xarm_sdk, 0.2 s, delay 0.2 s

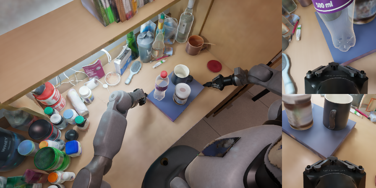R 300 -406 21, 58 40 -71, 63 -77 7, 0. L 477 -108 23, 8 -64 -77, -93 24 -29, 0. Camera 173 202 995, 31 -27 -91, -65 -76 0
right.set_servo_cartesian([300.0, -406.2, 20.8, 174.2, -44.4, 43.4])
right.set_gripper_position(0)
left.set_servo_cartesian([476.6, -107.8, 23.3, -159.5, -35.0, -116.3])
left.set_gripper_position(0)

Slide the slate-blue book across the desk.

right.set_servo_cartesian([277.1, -379.7, 21.9, 172.5, -44.8, 52.0])
left.set_servo_cartesian([425.0, -80.2, 19.9, -160.3, -35.5, -114.1])
